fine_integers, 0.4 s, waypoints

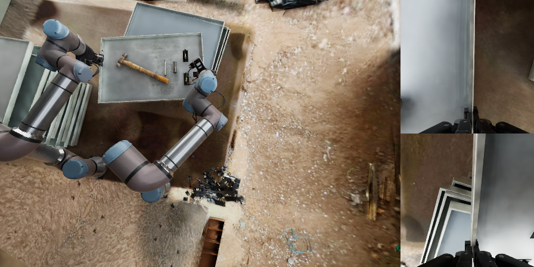R 759 -341 312, 58 21 -78, -32 95 1, 4. L 638 260 306, 11 3 -99, -32 95 0, 4. Camera 283 -453 1211, 13 4 -99, 28 -96 0
75922,-34097,31194,-4026,24454,1522,391,63780,26019,30596,-4993,29880,217,407

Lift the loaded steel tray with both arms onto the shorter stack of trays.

92156,-33740,27156,-4173,24458,1457,27,79501,26469,26633,-5218,29841,223,27
